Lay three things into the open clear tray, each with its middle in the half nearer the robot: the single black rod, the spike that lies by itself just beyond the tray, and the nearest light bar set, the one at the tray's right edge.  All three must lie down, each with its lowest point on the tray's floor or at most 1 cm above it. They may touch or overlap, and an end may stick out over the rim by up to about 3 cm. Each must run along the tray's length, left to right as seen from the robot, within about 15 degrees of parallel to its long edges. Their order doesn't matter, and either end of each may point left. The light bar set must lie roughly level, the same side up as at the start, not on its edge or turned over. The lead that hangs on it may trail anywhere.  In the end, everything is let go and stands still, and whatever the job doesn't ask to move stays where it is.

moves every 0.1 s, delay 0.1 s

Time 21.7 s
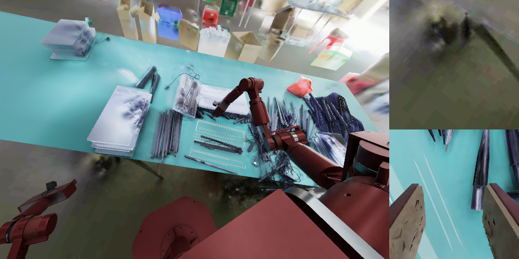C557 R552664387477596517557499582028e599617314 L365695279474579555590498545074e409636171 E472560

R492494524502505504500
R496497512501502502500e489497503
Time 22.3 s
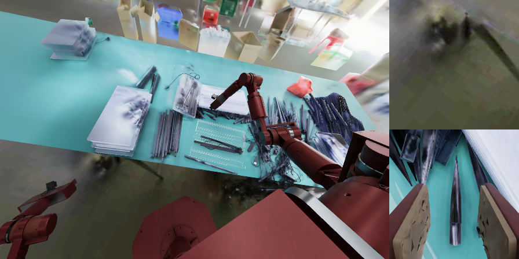C557 R550661396473594521562500578024e594614317 L365695279474579555590498545074e409636171 E472560

hold
R502505498
R504511497
R505513497
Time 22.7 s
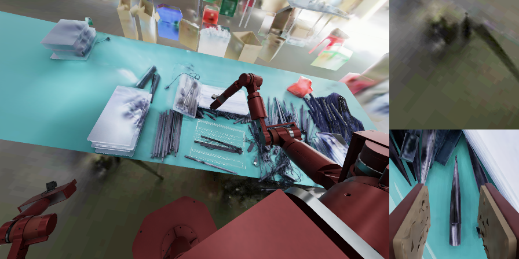C557 R550662396473594521562500578024e594614317 L365695279474579555590498545074e409636171 E472560

R505513497
R503508497
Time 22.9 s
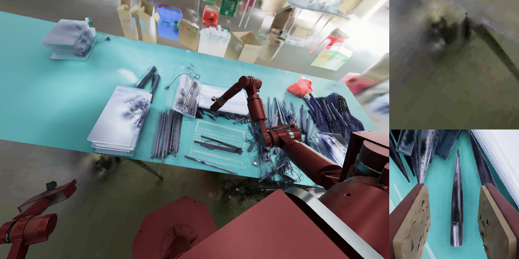C557 R551665395473594521562500579024e595615315 L365695279474579555590498545074e409636171 E472560

R502508498500501500500
R503512498e496505493
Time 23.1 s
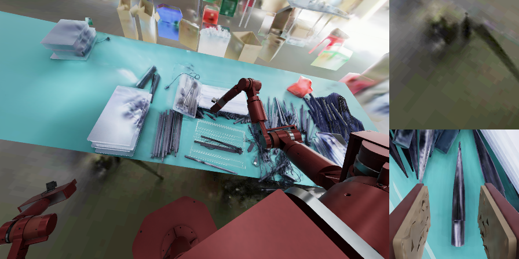C557 R551667395473594521562500578024e595616314 L365695279474579555590498545074e409636171 E472560

R504513497e496506493
R504513497
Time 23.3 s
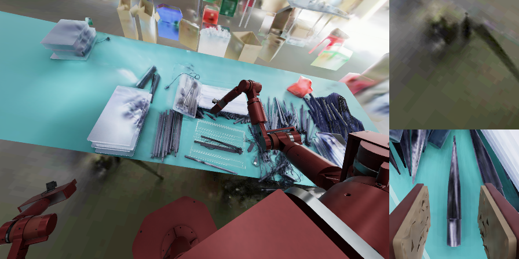C557 R553669395473594522563500578024e595617313 L365695279474579555590498545074e409636171 E472560

R504513497
R503512497
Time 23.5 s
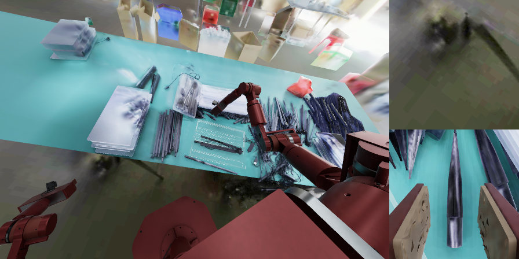C557 R554672394473594522563500578024e595618312 L365695279474579555590498545074e409636171 E472560

R502513499
R500514500
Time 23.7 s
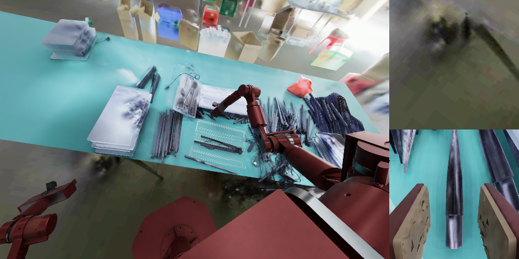C557 R554675394473594522563500578024e596619311 L365695279474579555590498545074e409636171 E472560

R500513499
R500511499
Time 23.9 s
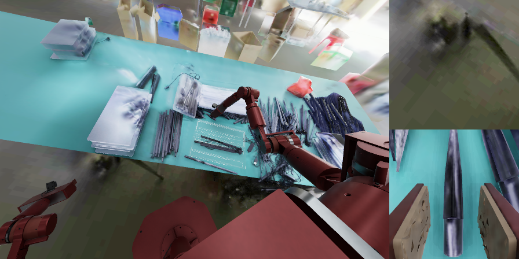C557 R554678394473594522563500578024e596619310 L365695279474579555590498545074e409636171 E472560

R500512500
R500513500
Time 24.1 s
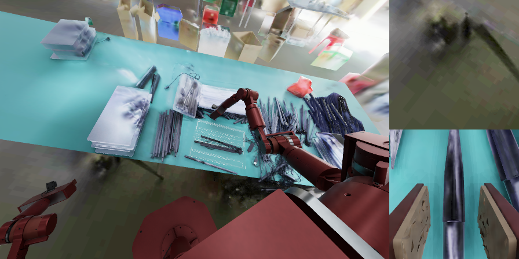C557 R554681394473594522563500578024e596620310 L365695279474579555590498545074e409636171 E472560

R500509500
R500506500
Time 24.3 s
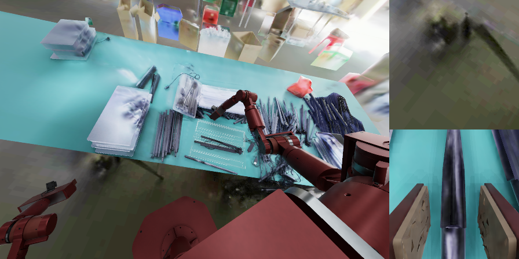C557 R554683394473594522563500578024e595620309 L365695279474579555590498545074e409636171 E472560

R500503500500500500476
R500500500500500499476e495501499
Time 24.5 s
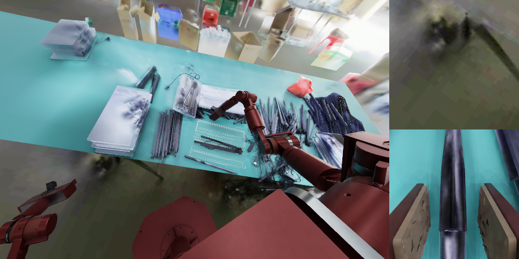C557 R554684394473594522563500578019e595620309 L365695279474579555590498545074e409636171 E472560

R499500500500500500488e495501499
R499500500500500500488
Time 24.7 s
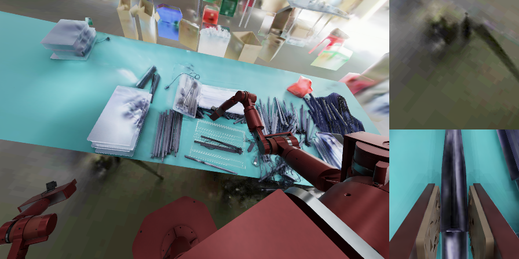C557 R554684393474594522563500578013e594620309 L365695279474579555590498545074e409636171 E472560

R500500500500500500488
R501485497
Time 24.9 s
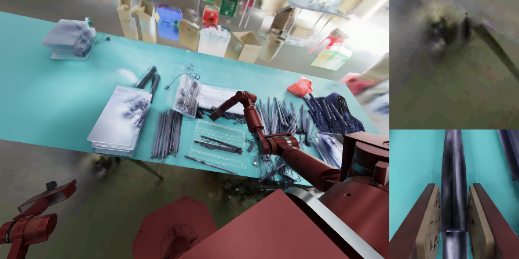C557 R554684393474594522563500578013e594620309 L365695279474579555590498545074e409636171 E472560

R502469495
R504472490
